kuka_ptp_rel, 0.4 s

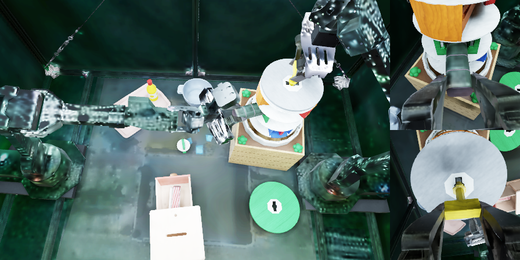R joints -39 -7 -28 2 126 147, 157 -249 422, -1 -1 -100, -100 6 1, 42. L joints 6 16 -5 48 21 -53, 113 -134 279, 35 -84 -42, -93 -37 -2, 32. Camera -232 -27 927, 41 2 -91, 5 -100 1

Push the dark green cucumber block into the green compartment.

R: GRIP(0.0)
L: PTP_REL {A1 0.46, A2 2.73, A3 -4.15, A4 -3.10, A5 0.72, A6 3.41}
L: GRIP(0.0)
